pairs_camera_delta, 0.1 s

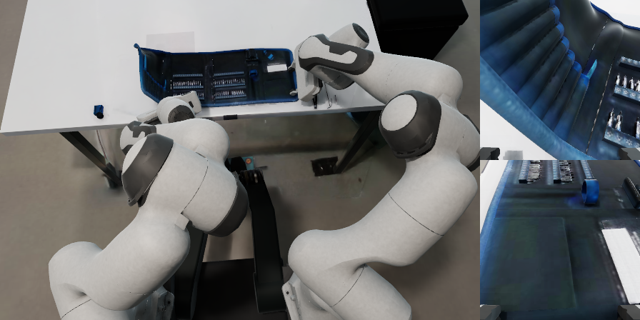R 180 -273 1139, -55 28 79, -1 -95 32, 77. L -243 -174 1095, -34 -26 91, 88 -43 21, 78. Camera 983, -1 -37 -93

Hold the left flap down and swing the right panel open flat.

R: position x=+2 y=+18 z=+24 rotation rx=+0.0 ry=-0.1 rz=-0.3 grip=+1 | L: position x=+9 y=-6 z=+22 rotation rx=+0.0 ry=-0.3 rz=-0.1
